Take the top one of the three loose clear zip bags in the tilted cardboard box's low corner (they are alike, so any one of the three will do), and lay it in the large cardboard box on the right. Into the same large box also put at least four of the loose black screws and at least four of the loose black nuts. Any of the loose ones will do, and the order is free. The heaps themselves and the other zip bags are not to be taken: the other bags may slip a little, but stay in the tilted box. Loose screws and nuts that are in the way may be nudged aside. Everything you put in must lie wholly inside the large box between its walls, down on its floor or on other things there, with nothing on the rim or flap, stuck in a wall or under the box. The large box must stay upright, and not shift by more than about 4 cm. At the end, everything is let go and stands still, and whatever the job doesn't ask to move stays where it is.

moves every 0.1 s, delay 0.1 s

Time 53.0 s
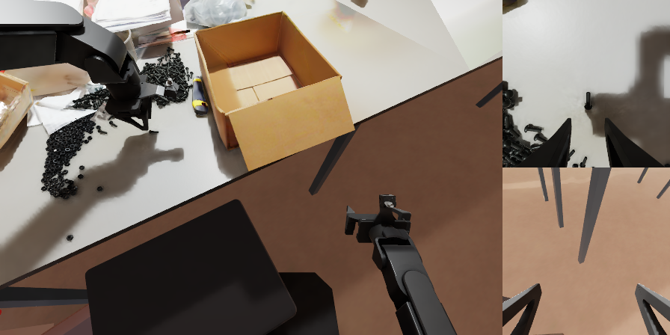C560 R582649303511556582599486496099e583599190 L438605341499600500504500400034e400514293

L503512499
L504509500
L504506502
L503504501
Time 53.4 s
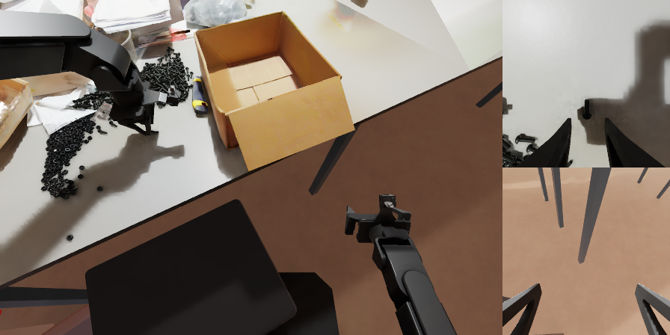C560 R582649303511556582599486496099e583599190 L438609341499600500505500400034e400516294

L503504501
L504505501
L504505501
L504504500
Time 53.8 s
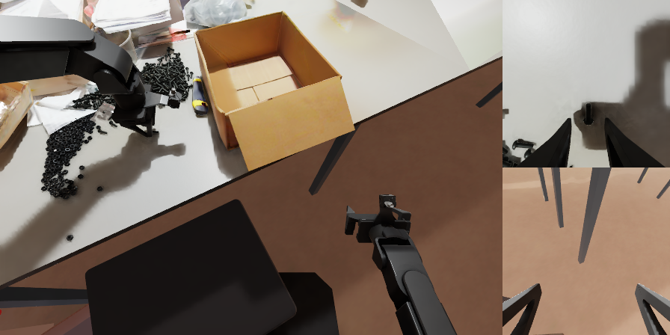C560 R582649303511556582599486496099e583599190 L438611341499600500505500400034e401517294

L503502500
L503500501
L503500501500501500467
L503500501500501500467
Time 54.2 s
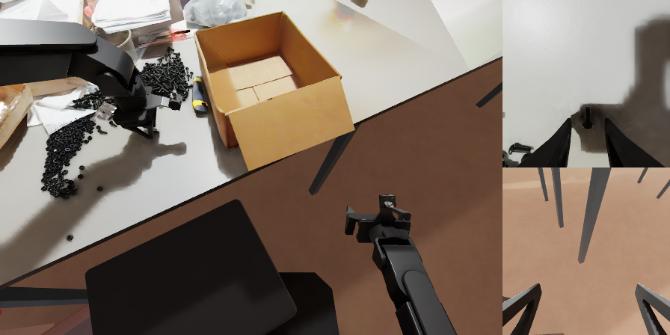C560 R582649303511556582599486496099e583599190 L438612341499600500505500400018e401518295

L503500500500501499482
L503500500500501499492
L500500500500500500492
L500499500500500500492
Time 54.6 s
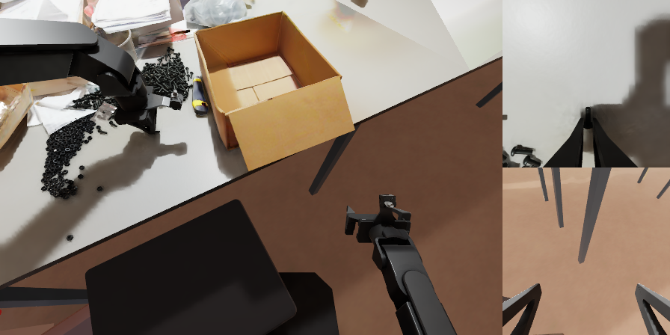C560 R582649303511556582599486496099e583599190 L439612341500600500504500400009e401517295

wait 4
L504486501
L508472502
L520454509502498500492
L531440515503495499492
L532448515504496500492
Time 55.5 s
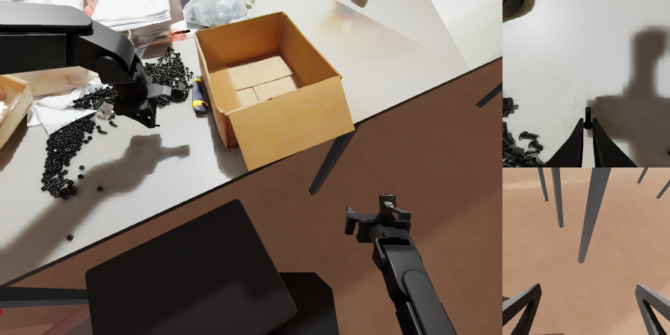C560 R582649303511556582599486496099e583599190 L443603342499600497511497401009e402514295

L529462511503496500492
L526470506501494499492e507489504
L525469508502494500492e508488504
L530468509502495499492
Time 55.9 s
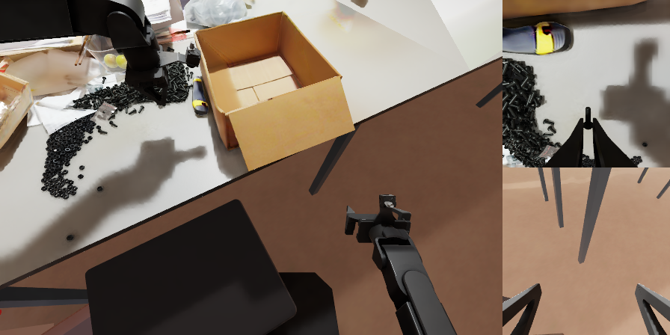C560 R582649303511556582599486496099e583599190 L454589346500600498524498403009e407507298

L531468510502496500492
L531469511503495500492
L530471511503494500492
L532474510502494499492
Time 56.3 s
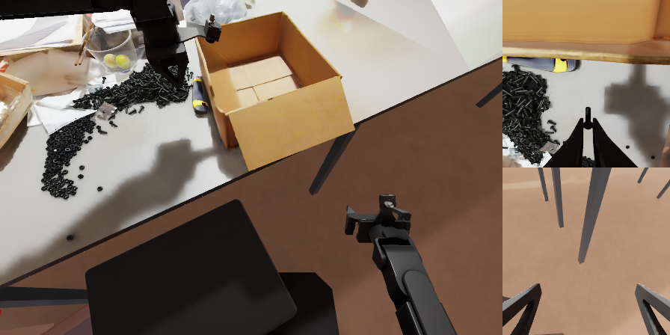C560 R582649303511556582599486496099e583599190 L464581349499600498532499405009e412504301

L533476511502494500492e527477510
L533480512502494500492e531477511
L529482516503493502492
L529494515502492501492
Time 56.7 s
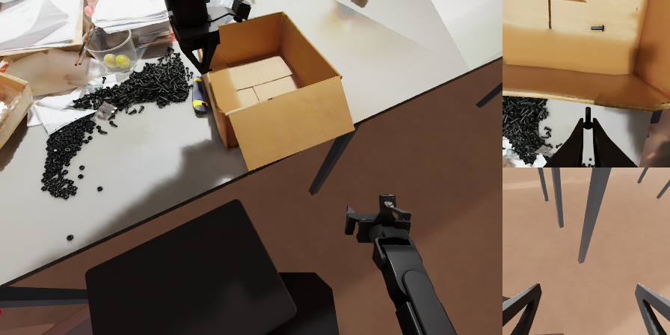C560 R582649303511556582599486496099e583599190 L479575352501600499541498409009e423499306

L530502514502492501492
L527511511501492501492
L523523507499492500492e529508510
L516531505499493500492e525513509
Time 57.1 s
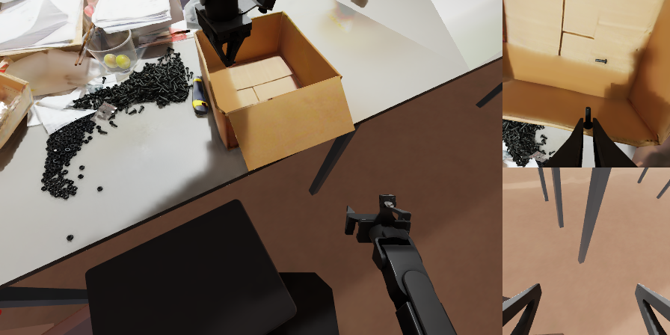C560 R582649303511556582599486496099e583599190 L493578357503600500553499415009e435501310

L508532506500494503492
L505535504500496502492
L503534503
L500522501
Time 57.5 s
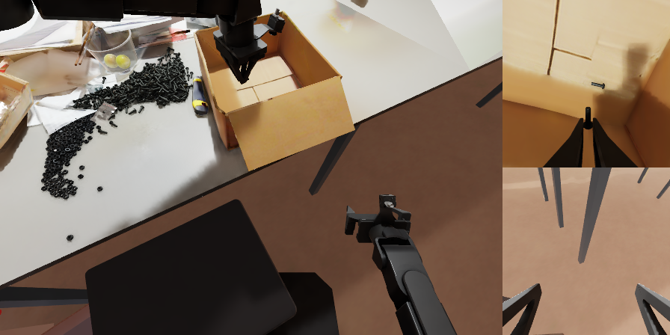C560 R582649303511556582599486496099e583599190 L497592358501600500557500418009e442507313

L498517503
L497515504
L497518502
L498517500e500515501
